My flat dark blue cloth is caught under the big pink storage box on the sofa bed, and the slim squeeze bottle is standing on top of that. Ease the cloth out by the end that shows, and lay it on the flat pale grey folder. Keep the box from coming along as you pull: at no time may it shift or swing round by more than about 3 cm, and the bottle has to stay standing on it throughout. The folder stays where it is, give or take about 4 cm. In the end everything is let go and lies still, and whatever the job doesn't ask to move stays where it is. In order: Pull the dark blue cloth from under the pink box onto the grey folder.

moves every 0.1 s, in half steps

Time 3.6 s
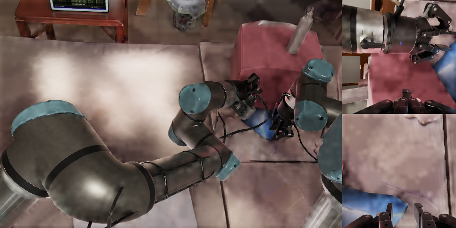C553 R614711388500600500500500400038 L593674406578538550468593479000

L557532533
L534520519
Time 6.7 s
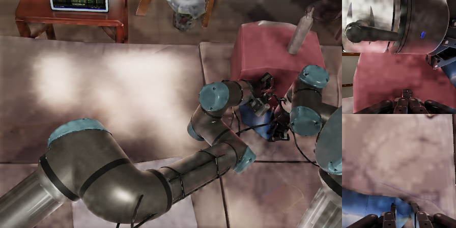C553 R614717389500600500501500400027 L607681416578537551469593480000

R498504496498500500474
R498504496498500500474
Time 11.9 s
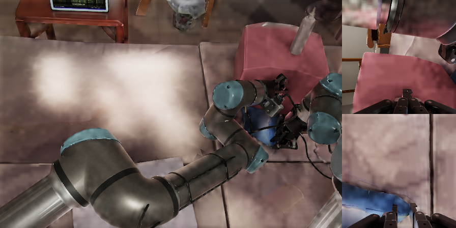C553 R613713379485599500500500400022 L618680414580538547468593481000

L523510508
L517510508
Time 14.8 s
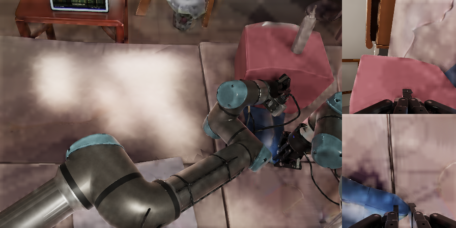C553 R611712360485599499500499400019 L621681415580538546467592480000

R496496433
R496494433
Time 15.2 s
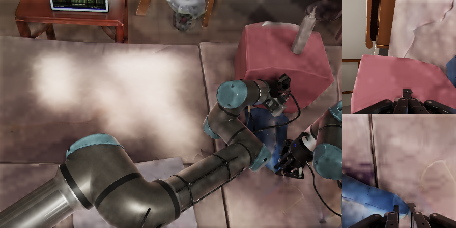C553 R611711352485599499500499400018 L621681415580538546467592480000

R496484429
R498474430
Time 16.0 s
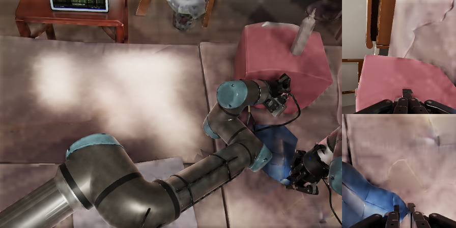C553 R610698336485599499500499400017 L621681415580538546467592480000

R500412460
R500440474
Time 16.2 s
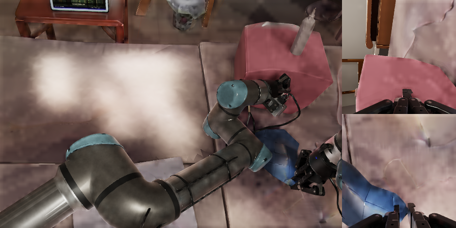C553 R610692333485599499500499400017 L621681415580538546467592480000

R499462484
R501480492
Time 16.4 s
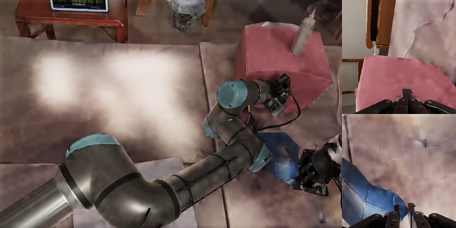C553 R610689332485599499500499400017 L621681415580538546467592480000

R500490496
R502494500
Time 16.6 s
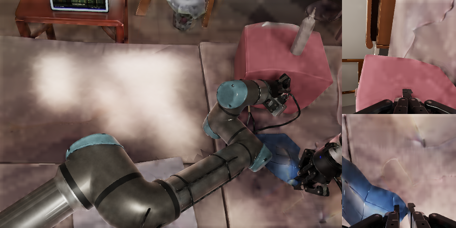C553 R610689332485599499500499400017 L621681415580538546467592480000

R502496500
hold
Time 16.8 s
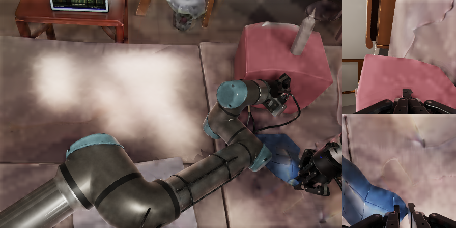C553 R610688332485599499500499400017 L621681415580538546467592480000

hold
hold
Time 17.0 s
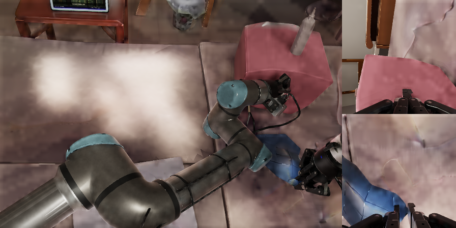C553 R610688332485599499500499400017 L621681415580538546467592480000

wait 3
R496492498500502498490 L485494487
R493484493500506498490 L470488473
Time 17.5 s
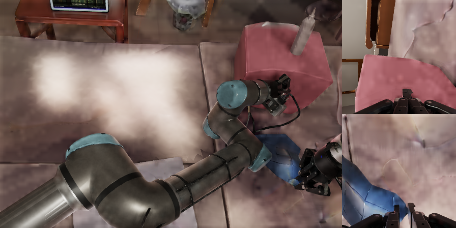C553 R610688332485599499499499400017 L620681414580539546467592480000

R485462485500516496490 L432470446
R478442476501526494490 L400456423
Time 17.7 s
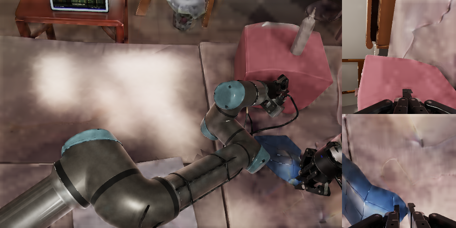C553 R610686331486599500497499400017 L617680412580539546467592480000

R460422470501534492490 L354450423500496500500
R445408465501538492490 L318446428498494502500
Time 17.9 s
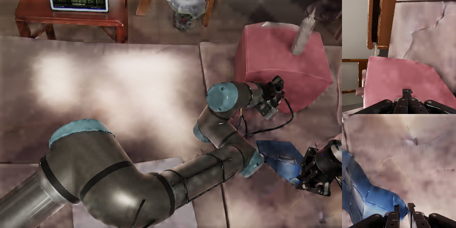C553 R608682329488599501490499400017 L610677407580539547467592480000

R416412471499542492490 L287448451495486506500
R394420475499546492490 L267452474491480507500
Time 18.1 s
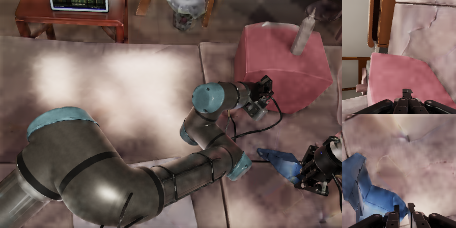C553 R603676327489599501482499402017 L598674404578540548466592479000

R371436485497556492490 L260456489489476509500
R354452493497566492490 L255458499489474509500
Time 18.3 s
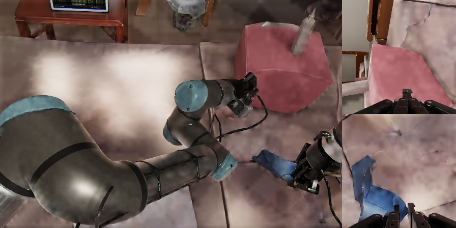C553 R596672326491600502471499404017 L583671403575542551466591475000

R335464500497570492490 L253460504489474509500
R321474506497570494490 L252462506489476509500
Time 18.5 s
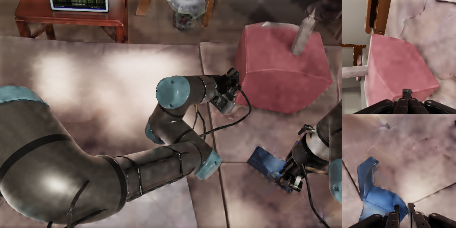C553 R586670326493600502457499410017 L569668404571545554466589471000

R308478509497568494490 L254462507489476509500
R300480513497566494490 L254462507489476509500
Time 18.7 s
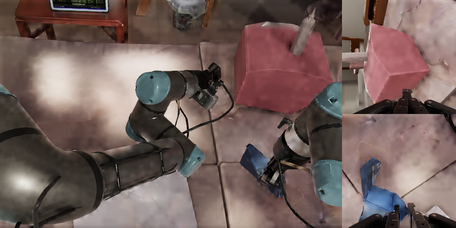C553 R575668327495600502445499417017 L554666404568548556465588467000

R296482512497568494490 L254462507489476509500
R292482512497570494490 L254462507489476511500
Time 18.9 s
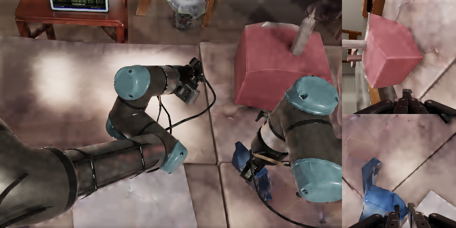C553 R563667328496600502433499425017 L539664405564550559466586463000

R296486510497574494490 L254462507489476511500
R300486509495576493490 L254462507489476511500
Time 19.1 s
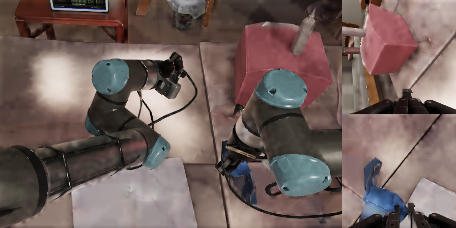C553 R551666329498600501423499436017 L524661406559553561466585460000

R303490501496560496490 L256464507489476509500
R302492495498540496490 L256464507489476509500
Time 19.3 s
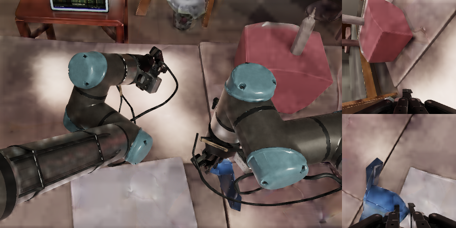C553 R539665329499600501415499448017 L509659406555556562466583456000

R305500481498524498490 L256464507487476509500
R308508471500512498490 L256464507487476509500
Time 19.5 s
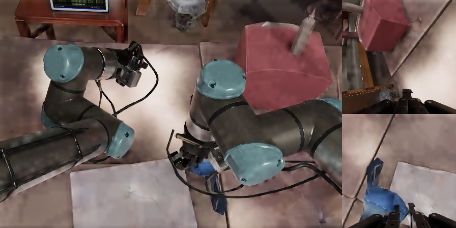C553 R527665329500600500412500453017 L495657407551558564467581452000

R314522464 L256462507487476509500
R321536460 L256462507489476509500
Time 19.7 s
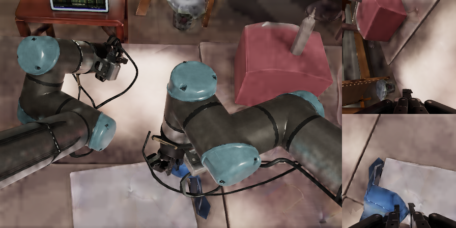C553 R516666327500600500411500455016 L480654408546561565468579448000

R331552459 L256462507489478509500
R339564460 L254462507489478511500
